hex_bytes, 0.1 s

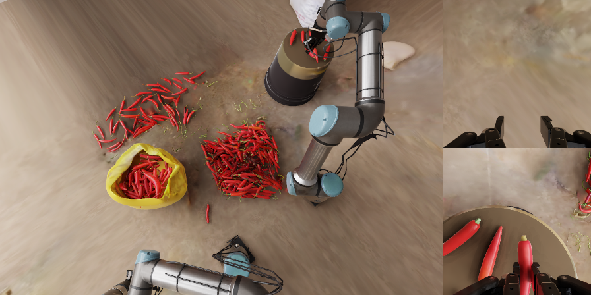R 451 941 830, 0 100 0, -88 0 -47, 16. L -374 1111 -263, 0 100 0, -4 0 -100, 49. Camera 1328, 0 95 31, 100 0 0

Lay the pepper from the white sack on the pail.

8007FE846800800800CF88008008008008008006F3
